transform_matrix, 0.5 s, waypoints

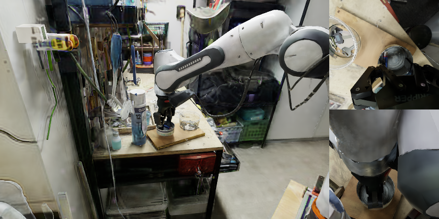R 643 65 78, -2 0 -100, -15 99 0, 55. Camera 85 634 561, 63 -64 -44, -71 -71 1
matrix: -0.988 -0.155 -0.020 0.643 -0.155 0.988 -0.004 0.065 0.020 -0.001 -1.000 0.078; gripper: 0.055

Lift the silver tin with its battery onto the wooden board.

matrix: -0.985 -0.173 -0.008 0.653 -0.173 0.985 0.001 0.066 0.008 0.003 -1.000 0.052; gripper: 0.063
